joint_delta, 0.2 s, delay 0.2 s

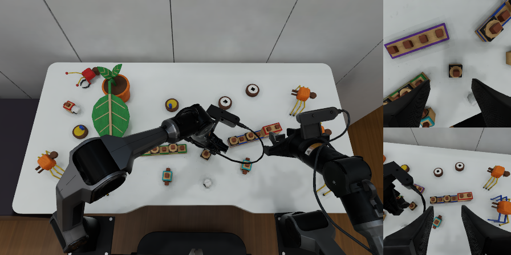R joints 7 46 -36 5 43 -3, 227 -252 238, 63 19 -75, 21 -98 -7, 45. L joints -53 123 -89 1 57 -26, 253 -50 82, 2 -6 -100, -50 -86 4, 65. Camera -1 -1 854, 38 -1 -93, -2 -100 1

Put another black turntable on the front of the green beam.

R471467510517492441501 L478536476507514480501
